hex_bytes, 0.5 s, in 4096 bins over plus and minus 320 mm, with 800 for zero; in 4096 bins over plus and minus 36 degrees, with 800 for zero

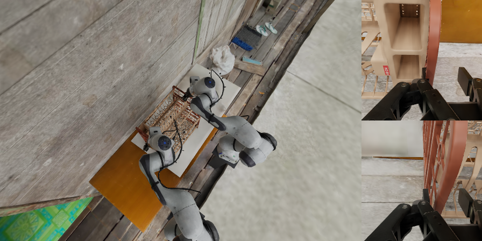R 27 1118 640, -39 88 26, -56 0 -83, 44. L -211 1114 297, -39 88 27, -57 0 -82, 44. Camera 1576, 0 93 37, 100 0 0

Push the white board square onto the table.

8007FF8018008008008168038047F87F77F67FE7EC
